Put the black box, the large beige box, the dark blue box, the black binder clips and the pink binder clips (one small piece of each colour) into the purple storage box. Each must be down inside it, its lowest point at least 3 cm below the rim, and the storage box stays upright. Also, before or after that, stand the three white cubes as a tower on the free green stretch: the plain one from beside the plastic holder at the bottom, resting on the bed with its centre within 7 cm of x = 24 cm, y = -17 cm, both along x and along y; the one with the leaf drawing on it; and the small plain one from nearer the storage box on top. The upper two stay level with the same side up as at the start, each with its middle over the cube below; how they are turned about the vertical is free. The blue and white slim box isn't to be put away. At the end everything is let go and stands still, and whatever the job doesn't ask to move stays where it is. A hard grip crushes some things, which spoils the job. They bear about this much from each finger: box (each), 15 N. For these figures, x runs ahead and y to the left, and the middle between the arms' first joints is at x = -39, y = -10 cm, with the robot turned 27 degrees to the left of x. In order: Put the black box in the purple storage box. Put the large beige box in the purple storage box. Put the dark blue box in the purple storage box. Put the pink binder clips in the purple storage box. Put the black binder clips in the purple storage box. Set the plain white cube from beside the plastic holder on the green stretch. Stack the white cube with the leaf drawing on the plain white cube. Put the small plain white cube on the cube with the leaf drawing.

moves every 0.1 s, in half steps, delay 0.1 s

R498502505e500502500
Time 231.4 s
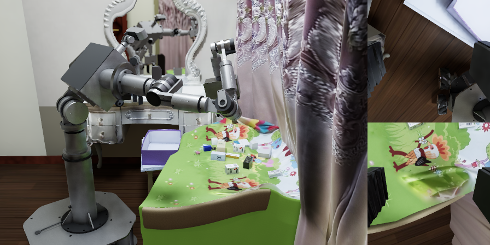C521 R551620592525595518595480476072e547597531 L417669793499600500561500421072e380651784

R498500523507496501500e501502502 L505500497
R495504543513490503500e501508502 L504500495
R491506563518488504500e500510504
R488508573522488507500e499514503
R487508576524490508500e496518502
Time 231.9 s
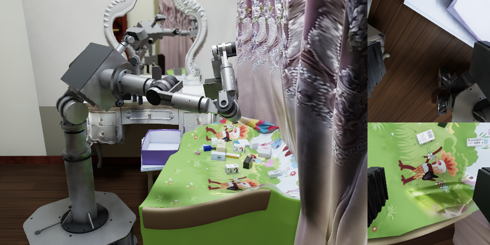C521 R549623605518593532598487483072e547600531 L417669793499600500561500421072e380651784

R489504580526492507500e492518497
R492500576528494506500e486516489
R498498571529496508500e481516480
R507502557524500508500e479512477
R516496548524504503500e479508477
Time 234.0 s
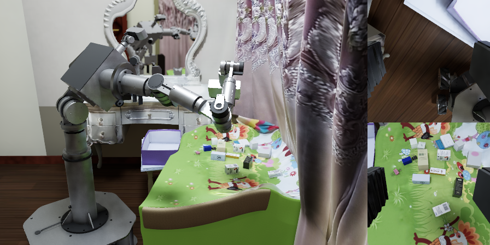C521 R554620633514571569598500480072e538605523 L417669793499600500561500421072e380651784

R529514521496504506500e513470507
R540526531495506507500e520458512
R550540537493508508500e524452521
R560556543490508507500e530450532
R566572550490508507500e535452543
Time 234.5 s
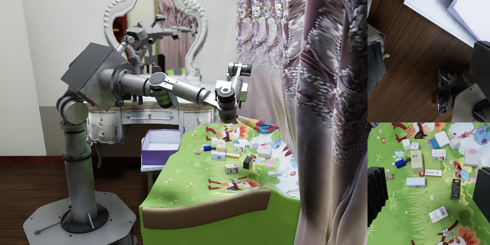C521 R564626641514574566597505474072e543596527 L417669793499600500561500421072e380651784

R569592552490510507500e537458555
R569612548488510506500e538470566
R564628542487510505500e537484573
R556644534486508503500e535498577
R545650527487506500500e530512577
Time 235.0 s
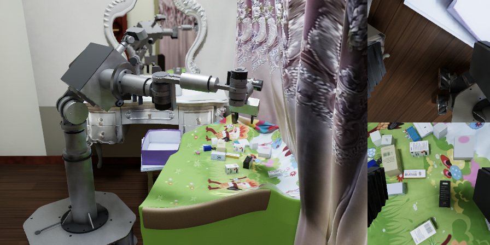C521 R585658656516581557593507464072e553589544 L417669793499600500561500421072e380651784

R532656511487506500500e523524571
R521650503487506500500e517532563
R512636494487504500500e512536554
R504612489491502500500e506534542
R500582487493500499500e503526528
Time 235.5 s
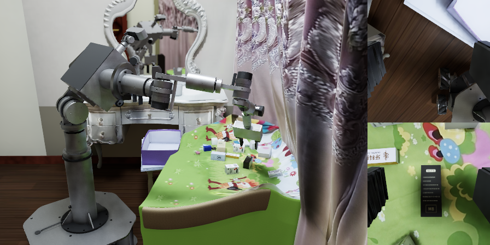C521 R592694657520586548591502459072e558594559 L417669793499600500561500421072e380651784

R499550489e501516515
R498518496e500506504
hold
hold
hold
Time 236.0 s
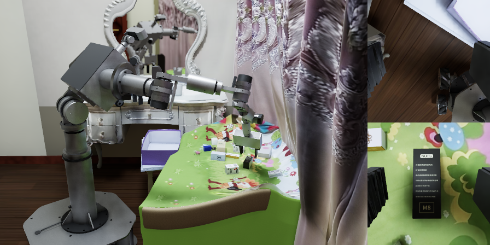C521 R592700655520587546591500459072e558598563 L417669793499600500561500421072e380651784

hold
R499512503500500500495
R497524504500498500495
R496524505500496500495
R496526502500498500495
R498528501500500500495
R499528498498500501495
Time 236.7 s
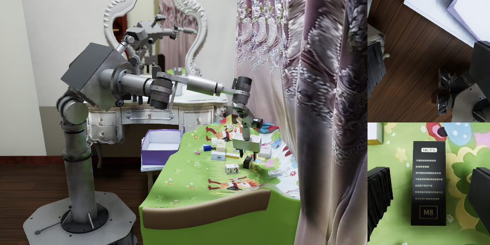C521 R591706656520586546592500461063e558600565 L417669793499600500561500421072e380651784

R499528498498500501495
R498528501500500500495
R497528499500500500495
R499522498500500500495
R499516498500500500495
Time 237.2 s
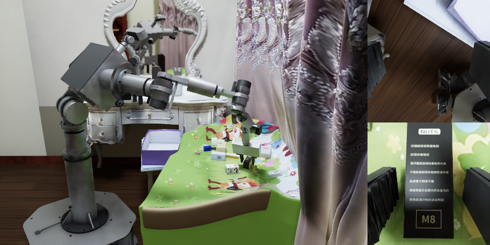C521 R591713656520587546592500460053e558604568 L417669793499600500561500421072e380651784

R499514498500500500495
R498508501500500500495
R498502501500500500495
R500500500500500500495
R500500500500500500495
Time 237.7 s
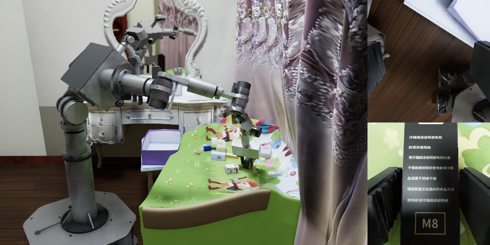C521 R591715656520587546592500460043e558605568 L417669793499600500561500421072e380651784

R500500500500500500495
R500500500500500500495
R500500500500500500495
R500500500500500500495
R502500499500500500495
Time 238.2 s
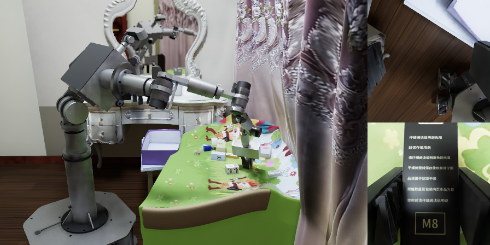C521 R591715656520587546592500460033e558605568 L417669793499600500561500421072e380651784

R500500500500500500495
R500500500500500500495
R500500500500500500495
R500500500500500500495
R500500500500500500495
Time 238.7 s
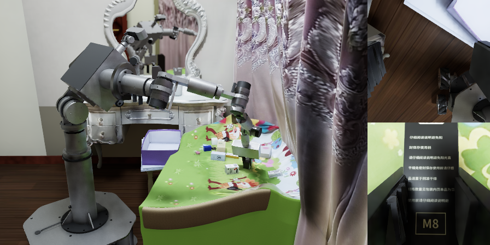C521 R591715656520587546592500460027e558605568 L417669793499600500561500421072e380651784

R500500500500500500495
R500500500500500500495
R500452500500500500509
R500404500
R502386504
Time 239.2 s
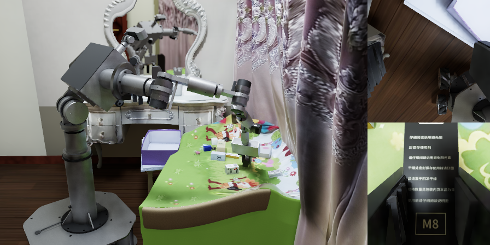C521 R591705656519587546592501460027e558601565 L417669793499600500561500421072e380651784

R505384504
R506384504
R505384504
R505386504
R505382504
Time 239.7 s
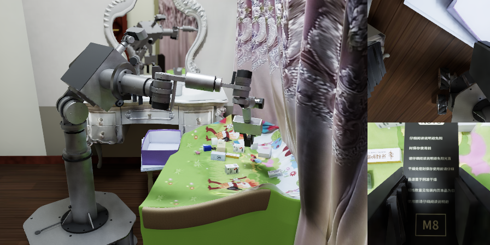C521 R591678656519587545592500461027e558591557 L417669793499600500561500421072e380651784

R503432505
R503480505
hold
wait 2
R499502507e502502508
R493510530498496496500e507504528
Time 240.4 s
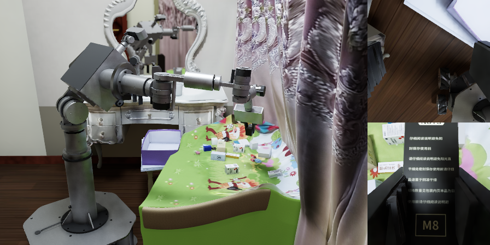C521 R591666657520586546592500460027e557589556 L417669793499600500561500421072e380651784

R484518562498490492500e512510554
R468526592500484491500e512518577
R447538617500482491500e510528598
R422548638503480492500e501538616
R394558653506476495500e488550627
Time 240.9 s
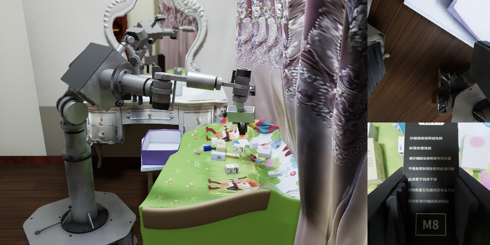C521 R583673680521585548596493472027e559594574 L417669793499600500561500421072e380651784

R359566659507474496500e472564635
R321572660507472501500e454576638
R298572650510474506500e434582630
R269570633513476512500e417586619
R250564614514476513500e401586606
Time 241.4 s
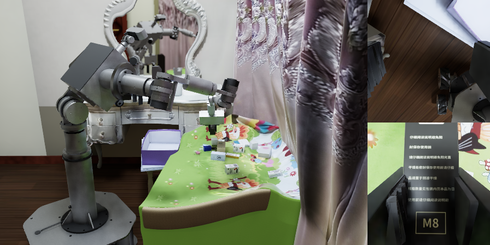C521 R533693725506579561600496496027e545614611 L417669793499600500561500421072e380651784

R246552591513478516500e391582589
R249538567510482520500e387572573
R264524548510486520500e389562556
R295512533509488518500e399548540
R329506517505490515500e413536528
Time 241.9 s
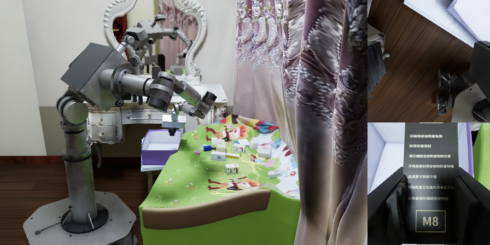C521 R470701743484571569599511512027e520632629 L417669793499600500561500421072e380651784

R375498510503494514500e435524517
R430498504502496508500e464514509
R473500500e487504502
R496500500
hold
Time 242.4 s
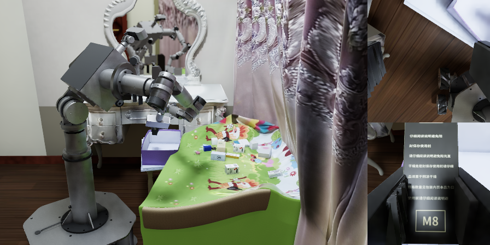C521 R452700745477568569597517515027e508636633 L417669793499600500561500421072e380651784

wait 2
R500512500
R500524500
R499528498
R499528498
R499528498
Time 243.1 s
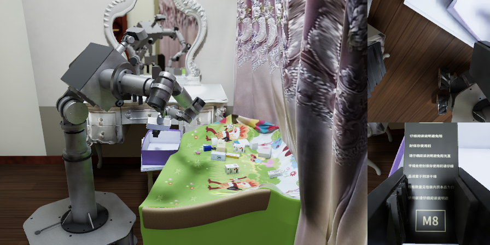C521 R454706745478568570597517515027e506638633 L417669793499600500561500421072e380651784

R500528500
R500528500
R497520499
R497520499
R500526500
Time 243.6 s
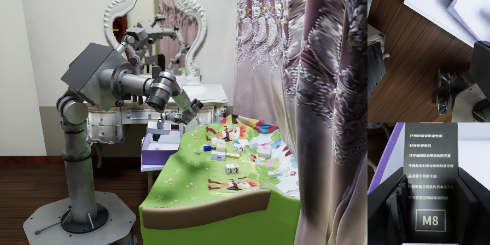C521 R454712745478568569597517515027e504640632 L417669793499600500561500421072e380651784

R499528498
R499528498
R499528498
R499528498
R498528501
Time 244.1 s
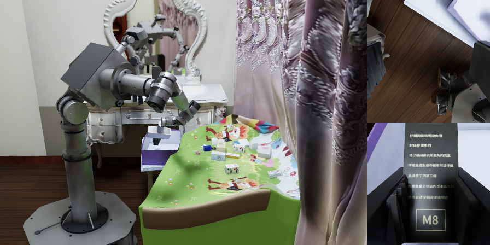C521 R454720745478568569597516515027e499641632 L417669793499600500561500421072e380651784

R498520501
R499520498
R499526498
R499528498
R497528499
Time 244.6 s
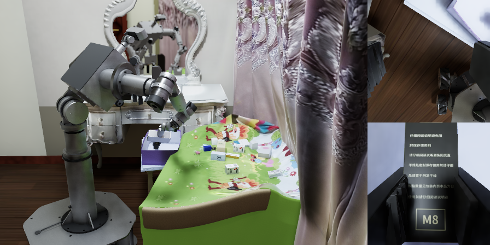C521 R454726745478568569597516515027e494642633 L417669793499600500561500421072e380651784

R499530498
R497528499
R497528499
R499522498
R499516498
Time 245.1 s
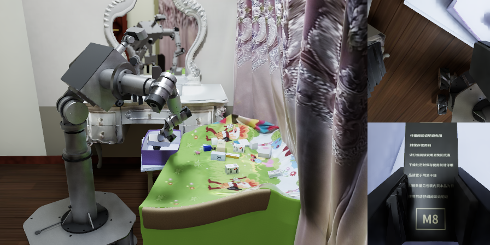C521 R454733745478568570597516516027e485644633 L417669793499600500561500421072e380651784

R497514499
R497508499499502503515
R500502500499502503515
hold
hold
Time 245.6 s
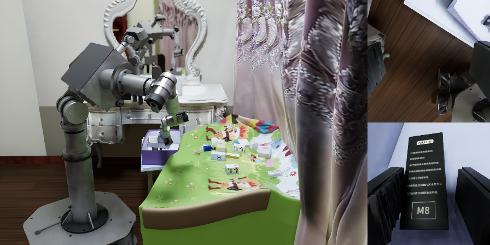C521 R454735745478568570597517514042e481645633 L417669793499600500561500421072e380651784

hold
hold
R500450500
R500402500
R498372492500496496530e650462500
R506358481497498495530e645456498
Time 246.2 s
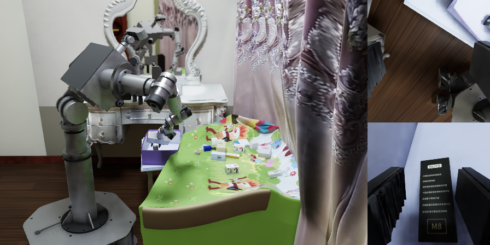C521 R451724748475567570597521515066e491641634 L417669793499600500561500421072e380651784

R515348477498502492506e630450499
R520342483500504491500e607444504
R519348493504502494500e576444508
R509380500
R504436503
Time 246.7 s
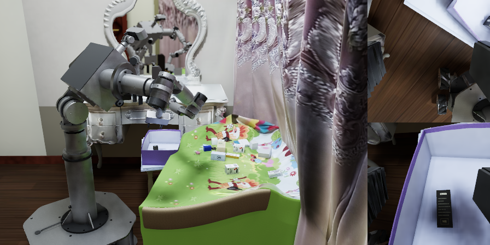C521 R453690744478569569597517515072e511632635 L417669793499600500561500421072e380651784

R504484503
hold
hold
hold
R515506499499502498500e505500497
R559518492495504496500e529498485
